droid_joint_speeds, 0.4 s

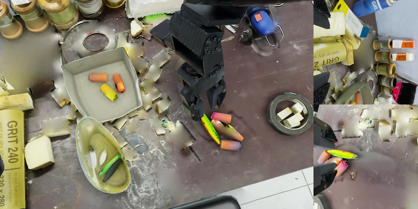R joints -116 -17 144 -83 -169 63 -34, 341 -172 74, -31 -14 -94, 39 -92 0, 27. L joints 19 9 28 -154 -13 72 -55, 374 331 144, 79 -22 -57, -26 -96 0, 82. Camera 167 -3 767, 30 -8 -95, -26 -97 0

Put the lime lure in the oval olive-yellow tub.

[0.03, -0.04, -0.04, 0.00, -0.01, 0.01, -0.06, 0.65, 0.00, 0.00, 0.00, 0.00, 0.00, 0.00, 0.00, 0.00]
